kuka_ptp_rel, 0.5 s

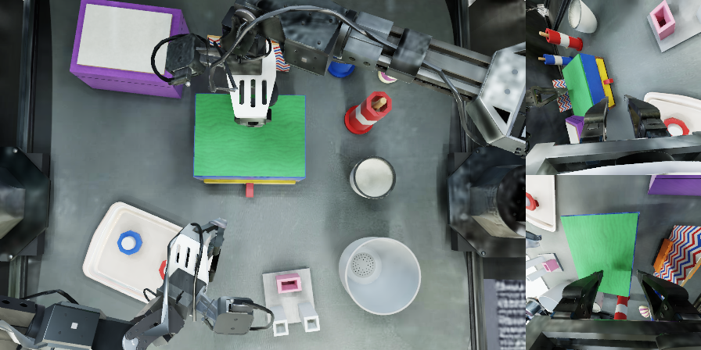R joints -24 32 -23 11 85 -23, 163 -5 119, -21 1 -98, 98 -2 -21, 62. L joints -26 12 24 51 54 -37, -48 52 99, 48 -44 -76, -77 21 -61, 31. Camera -5 -1 700, 8 -3 -100, 0 -100 3

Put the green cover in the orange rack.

R: PTP_REL {A1 0.20, A2 -0.05, A3 -0.02, A4 -0.24, A5 -0.07, A6 0.62}
L: PTP_REL {A1 -0.49, A2 19.03, A3 -7.34, A4 21.66, A5 20.64, A6 -13.39}
L: GRIP(30.6)
